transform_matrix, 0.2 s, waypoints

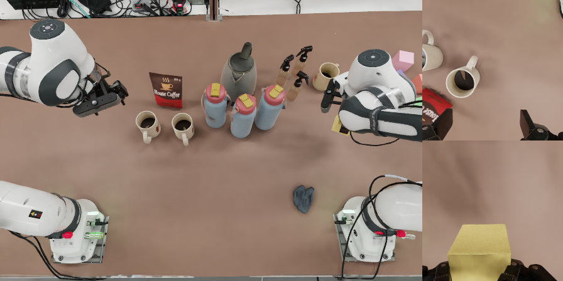R 314 -472 145, -9 -22 -97, 90 -43 2, 54. L 332 358 263, 1 1 -100, -39 92 0, 85. Camera -89 8 1036, 36 2 -93, -1 -100 -2
right matrix: 0.419 0.904 -0.088 0.314 0.876 -0.428 -0.224 -0.472 -0.240 0.017 -0.971 0.145; gripper: 0.054
left matrix: -0.919 -0.394 0.006 0.332 -0.394 0.919 0.005 0.358 -0.007 0.002 -1.000 0.263; gripper: 0.085

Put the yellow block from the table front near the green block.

right matrix: 0.453 0.883 -0.124 0.337 0.853 -0.470 -0.227 -0.519 -0.259 -0.003 -0.966 0.129; gripper: 0.014
left matrix: -0.919 -0.395 0.006 0.332 -0.395 0.919 0.005 0.358 -0.008 0.002 -1.000 0.263; gripper: 0.086
